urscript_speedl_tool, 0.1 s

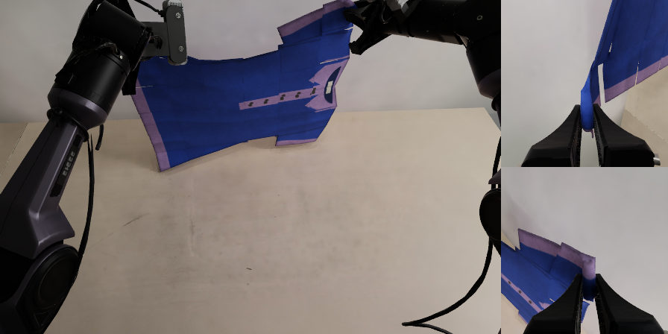R 190 306 588, -53 34 78, 67 -40 63, 11. L -215 316 511, -29 51 81, 1 85 -53, 12. Camera 704, 0 80 60, 100 0 0

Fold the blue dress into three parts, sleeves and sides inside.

speedl(in_tool([0.008, 0.022, 0.018, -0.04, 0.04, 0.03]), a=5) # right
rq_move(255) # right
speedl(in_tool([0.002, -0.024, 0.012, 0.05, -0.02, -0.02]), a=5) # left
rq_move(255) # left
